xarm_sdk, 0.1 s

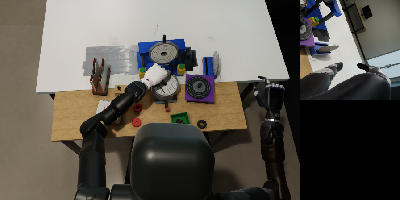R 493 -381 257, 86 45 -26, 42 -30 86, 26, tips -19 84 181, -20 129 191, -27 87 128, -44 92 126, -64 97 121. L 568 -15 94, 28 -33 -90, 68 -59 43, 25, tips -2 103 163, -4 153 169, 13 111 115, 30 104 112, 46 110 111. Camera -16 42 1180, 40 1 -92, 5 -100 1
right.set_servo_cartesian([493.2, -381.3, 257.3, 106.7, -26.2, 110.2])
right.set_gripper_position(215)
right.move_thumb(-19.1, 84.1, 181.4)
right.move_index(-19.8, 128.8, 190.6)
right.move_middle(-26.7, 86.8, 127.7)
right.move_ring(-44.2, 92.0, 125.5)
right.move_little(-63.9, 96.9, 120.8)
left.set_servo_cartesian([567.6, -14.8, 94.4, 154.5, 3.2, 47.5])
left.set_gripper_position(238)
left.move_thumb(-2.3, 103.0, 163.3)
left.move_index(-3.6, 153.0, 168.5)
left.move_middle(12.7, 111.1, 115.0)
left.move_ring(29.8, 104.4, 112.1)
left.move_little(45.8, 109.8, 111.5)

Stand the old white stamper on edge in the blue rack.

right.set_servo_cartesian([492.8, -379.0, 256.9, 106.7, -26.1, 110.6])
right.set_gripper_position(263)
right.move_thumb(-19.1, 84.5, 181.3)
right.move_index(-19.8, 128.3, 190.5)
left.set_servo_cartesian([550.0, -27.6, 86.4, 155.6, 3.4, 47.4])
left.set_gripper_position(295)
left.move_thumb(-2.3, 103.5, 163.1)
left.move_index(-3.6, 152.2, 168.4)
